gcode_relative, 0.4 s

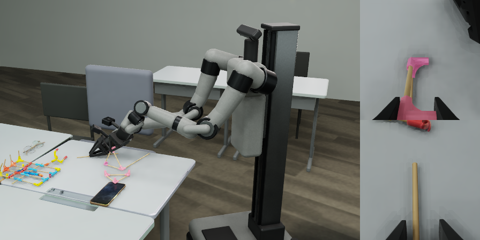R 708 -225 12, 85 -2 -53, -2 -100 1, 23. L 617 -85 88, 42 -40 -81, -70 -71 -2, 24. Base. Camera 739 1604 832, -23 -91 -34, -97 24 0

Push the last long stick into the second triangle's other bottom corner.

T1 G91 G1 X2.3 Y3.1 Z2.6 A0.1 B-0.8 C0.2 S0.0
T2 G91 G1 X0.0 Y0.0 Z0.0 A0.0 B0.0 C0.0 S0.0
